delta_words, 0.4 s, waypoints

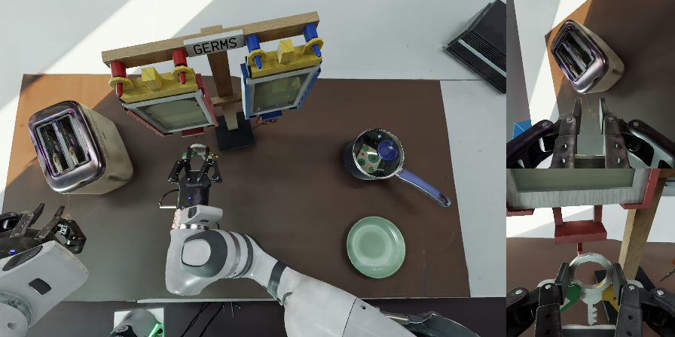R -141 586 136, -2 26 97, 100 -1 2, 47. L -356 394 -22, -41 78 48, 80 56 -21, 24. Camera 763, 2 99 15, 100 -2 0

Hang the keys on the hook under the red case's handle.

R left 10 down 13 away 26 tipnear 1 ccw 1 close 40 L right 0 close 1
